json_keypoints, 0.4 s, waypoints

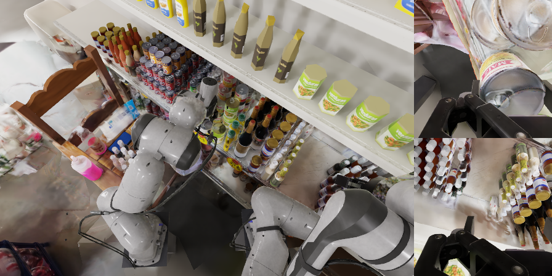R 39 -431 664, 42 -21 -88, 37 93 -5, 89. L 550 -13 186, -7 6 -100, 43 -90 -8, 77. Camera -127 13 1275, 48 -3 -88, -4 -100 1
{"right": {"points": [-11.6, -405.1, 770.1, 18.3, -481.3, 666.8, 59.1, -380.6, 661.6]}, "left": {"points": [557.9, -20.3, 305.1, 570.6, -56.8, 181.6, 529.2, 30.1, 189.5]}}

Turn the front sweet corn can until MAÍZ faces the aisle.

{"right": {"points": [-12.2, -405.8, 770.2, 17.6, -482.0, 666.9, 58.6, -381.3, 661.8]}, "left": {"points": [557.7, -20.3, 315.1, 573.4, -29.0, 193.1, 526.4, 2.3, 198.0]}}
